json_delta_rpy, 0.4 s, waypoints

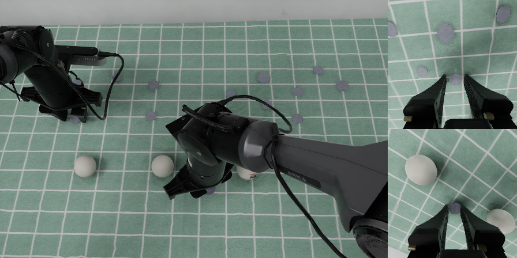R 256 -4 22, 5 3 -100, 52 -85 0, 24. L 405 254 14, 4 0 -100, -10 -100 -1, 34. Camera 10 -13 689, 47 4 -88, 0 -100 -4

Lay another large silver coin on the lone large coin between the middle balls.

{"right": {"position": {"x": -3.4, "y": -3.8, "z": -4.6}, "rotation": {"roll": -0.7, "pitch": 0.7, "yaw": 0.0}, "grip": 0.14}, "left": {"position": {"x": -1.6, "y": 0.0, "z": -2.0}, "rotation": {"roll": -0.2, "pitch": 0.8, "yaw": 0.3}, "grip": 0.33}}
